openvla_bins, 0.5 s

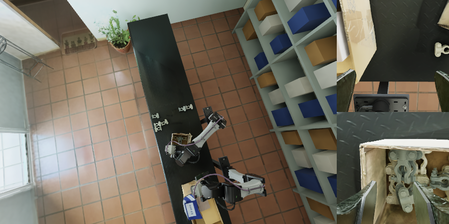R 58 307 1122, -57 19 80, 9 -95 30, 39. L 214 452 936, -50 29 82, -24 -95 19, 87. Camera 1331, 0 -18 -98

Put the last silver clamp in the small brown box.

128 128 128 127 127 128 117 128 128 128 128 128 128 255
